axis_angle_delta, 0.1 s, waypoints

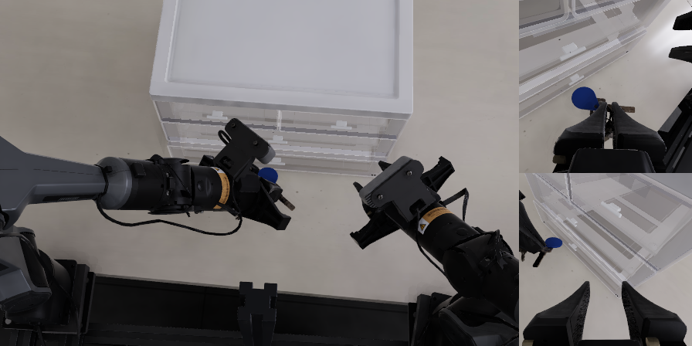R 182 -162 124, 64 47 -61, 68 -71 18, 40. L 160 -18 94, 28 -56 -78, -60 -74 31, 5. Camera -131 -27 978, 34 3 -94, 9 -100 0

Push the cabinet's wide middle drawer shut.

right position: 0.0 0.0 0.0; rotation: 0.08 -0.96 0.26 0.4
left position: -0.4 -0.4 -0.8; rotation: 0.23 -0.39 -0.89 3.2; gripper: 0.0
